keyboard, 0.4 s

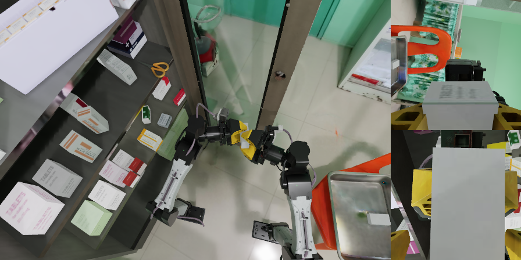R 72 792 273, -88 4 46, -3 99 -15, 83. L 73 807 319, 100 6 5, 5 -98 18, 40. Camera 1273, -12 92 38, 99 13 0

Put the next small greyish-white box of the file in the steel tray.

R> a1 f1 x83 L> a1 w1 x40
